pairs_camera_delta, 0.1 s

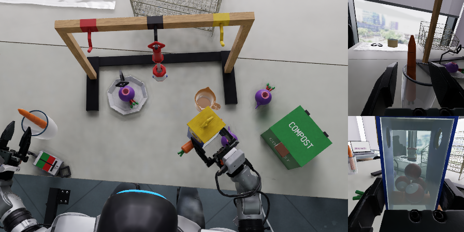R 75 41 824, -65 -76 5, 76 -63 17, 60. L -394 31 832, 31 -95 9, 94 29 -19, 41. Camera 927, 0 -25 -97

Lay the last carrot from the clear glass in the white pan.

R: position x=-6 y=-2 z=+0 rotation rx=+1.2 ry=+0.4 rz=-0.2 grip=-41 | L: position x=-4 y=+4 z=+4 rotation rx=-1.2 ry=-0.8 rz=+0.0 grip=-1
